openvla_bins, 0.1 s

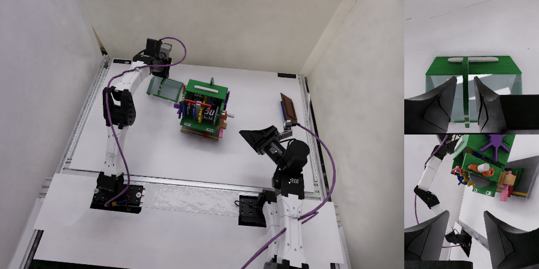R 160 -1 770, -53 -70 47, 40 28 87, 56. L -194 -315 1103, 22 -22 95, 94 30 -15, 30. Camera 922, 2 -47 -88

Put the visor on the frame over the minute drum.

128 128 128 128 128 128 163 129 127 130 128 128 128 87
